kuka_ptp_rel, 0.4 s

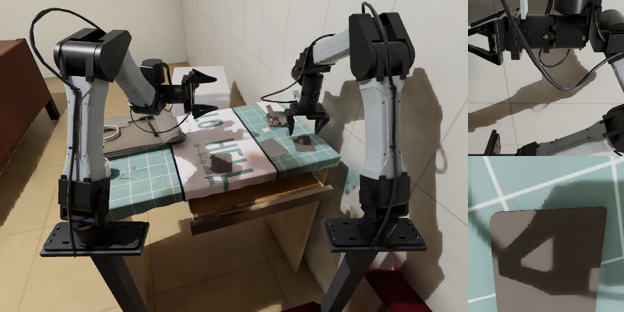R joints 11 121 91 -61 0 9, 388 -237 46, -1 -1 -100, 3 -100 1, 85. L joints -11 121 61 58 78 -89, 399 63 174, 1 -100 -1, 2 -1 100, 90. Camera -353 16 521, 79 -2 -62, -2 -100 1

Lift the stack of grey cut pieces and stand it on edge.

R: PTP_REL {A1 -0.05, A2 1.03, A3 -1.49, A4 2.47, A5 0.00, A6 -0.04}
R: GRIP(85.2)
L: GRIP(90.0)
